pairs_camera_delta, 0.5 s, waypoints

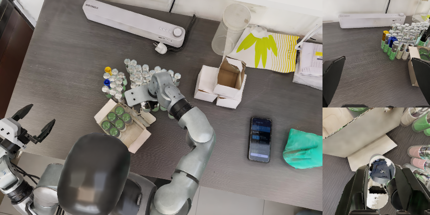R -53 -17 915, -33 33 89, -30 -92 23, 29. L -359 22 796, 54 -73 42, 83 53 -17, 82. Camera 975, 0 -23 -97

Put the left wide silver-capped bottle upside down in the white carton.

R: position x=-4 y=-9 z=-36 rotation rx=+0.1 ry=+3.4 rz=+15.2 grip=-19 | L: position x=+4 y=-3 z=-1 rotation rx=-0.1 ry=+1.4 rz=+0.5 grip=-35
